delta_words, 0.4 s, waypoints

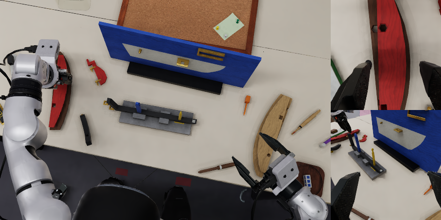R 189 778 123, -62 20 76, 77 0 63, 80. L -288 898 332, 5 97 25, 100 -4 -4, 54. Camera 940, 0 96 26, 100 0 0

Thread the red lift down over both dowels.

R right 0 tipaway 0 open 1 L left 3 down 17 away 5 tipleft 1 close 1
